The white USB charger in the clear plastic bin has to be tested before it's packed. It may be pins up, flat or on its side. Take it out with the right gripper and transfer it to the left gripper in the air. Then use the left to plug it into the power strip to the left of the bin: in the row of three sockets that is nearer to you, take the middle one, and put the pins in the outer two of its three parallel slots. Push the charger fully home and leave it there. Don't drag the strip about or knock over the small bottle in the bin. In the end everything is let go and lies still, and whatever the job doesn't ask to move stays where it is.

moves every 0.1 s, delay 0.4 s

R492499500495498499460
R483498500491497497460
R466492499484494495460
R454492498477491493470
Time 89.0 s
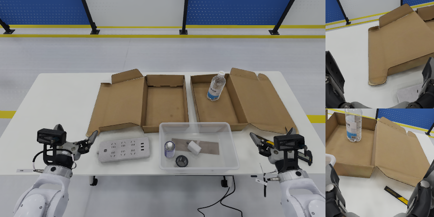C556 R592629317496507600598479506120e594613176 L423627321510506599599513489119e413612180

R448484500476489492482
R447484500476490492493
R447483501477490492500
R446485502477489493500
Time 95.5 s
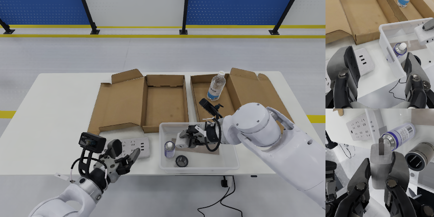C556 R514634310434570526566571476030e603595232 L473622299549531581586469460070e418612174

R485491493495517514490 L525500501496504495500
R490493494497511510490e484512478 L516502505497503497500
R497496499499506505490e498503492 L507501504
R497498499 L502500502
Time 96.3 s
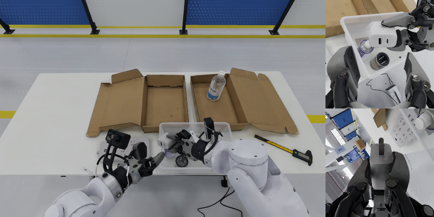C556 R502627306430550552518582446030e585616209 L492622296563534570576453455070e423616180

L504500502
L507501504500501500500
L509503507
L510505510
L512506513
L514507516
L513506515
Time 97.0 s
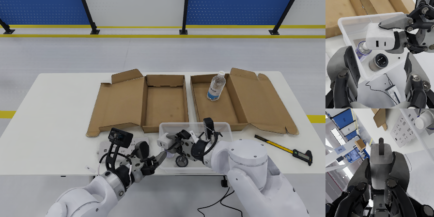C556 R502627306430549552518582446030e585616209 L494622297564534569575453454070e424616182

L511505513
L507503509
L504501505
L502500502500500500460
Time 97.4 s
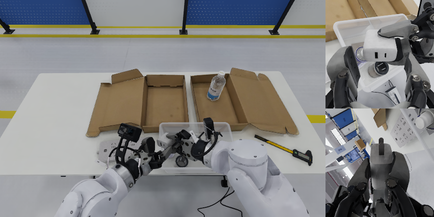C556 R502627306430549552518582446030e585616209 L499625302564534569575453454070e428618187

L501500501500500500460
L500500500500500501460
L501499500500501500460
L501499500500501500460
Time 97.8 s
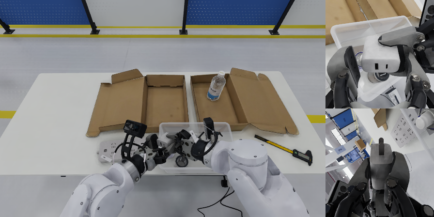C556 R502627306430549552518582446030e585616209 L501626305564534569575453454063e430619190

L501499499500500500460
hold
hold
hold
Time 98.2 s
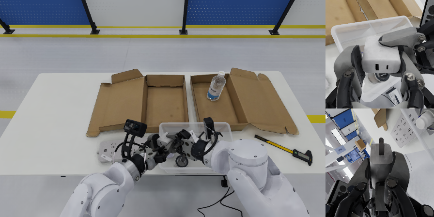C556 R502627306430549552518582446030e585616209 L501626305563535569575453454052e430619191

hold
R500500499500500500524
R500500499500500500524
R501501500500500500519
R501501501 L498501502
R502501501 L498501502
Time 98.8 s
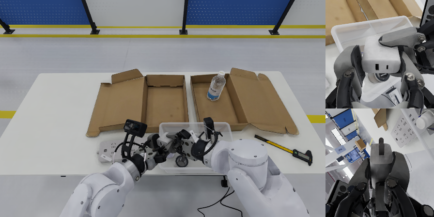C556 R502627306430549552518582446032e585616209 L501626305563535569576453454052e430619191

R502501501 L498501501
hold
R506497497
R511493493
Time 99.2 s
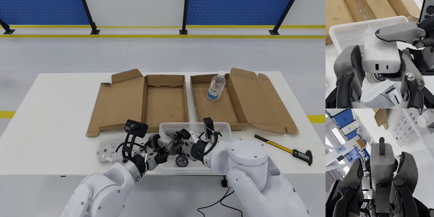C556 R501627306430549552518582446052e585616209 L502626305564534569575453454052e430619191

R520486487 L492503502496499503490
R527481483e529492488 L484505503492498506490
R532479484e536488488 L469504507485495510490
R534480485 L459506508480494513490
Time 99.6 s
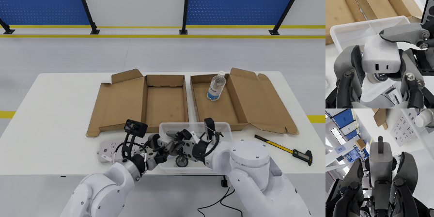C556 R503626305430549552518582446052e587616208 L502626305564534569575453454052e430619191

R534481487 L454503511479493514490
R535481488e535480487 L453505511479493515490
R528486492e531481491 L453506513479493516490
R520490496 L453507512478493516490e466470557
